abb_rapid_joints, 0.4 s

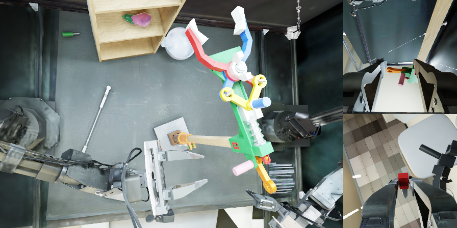R joints 46 -21 31 33 2 76, -339 -158 350, -73 65 -21, -6 -37 -93, 14. L joints -26 -8 36 -36 -63 29, -89 19 399, 14 -89 43, 99 11 -9, 43. Camera -4 200 850, 6 -26 -96, -1 -97 26
T_ROB_R: MoveAbsJ [45.7,-21.3,30.7,32.6,2.0,75.6], vmax, fine, tool0;
T_ROB_R: g_MoveTo 14.4;
T_ROB_L: MoveAbsJ [-25.8,-7.7,35.9,-35.9,-63.5,29.3], vmax, fine, tool0;
T_ROB_L: g_MoveTo 42.6;

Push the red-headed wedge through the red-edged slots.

T_ROB_R: MoveAbsJ [43.3,-26.0,26.5,50.2,-14.9,61.3], vmax, fine, tool0;
T_ROB_R: g_MoveTo 0.0;
T_ROB_L: MoveAbsJ [-23.8,-2.3,33.3,-40.3,-75.6,38.8], vmax, fine, tool0;
T_ROB_L: g_MoveTo 44.0;
